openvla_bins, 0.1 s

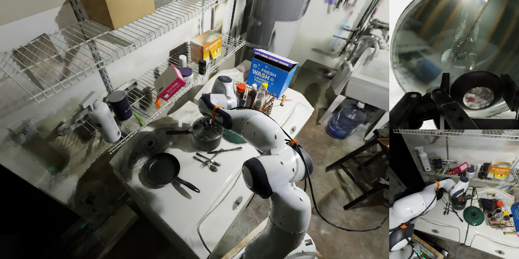R 76 -27 1169, -18 60 78, -17 77 -62, 55. Camera 1056, 0 -62 -78

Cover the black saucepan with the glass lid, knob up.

128 128 128 128 128 128 43
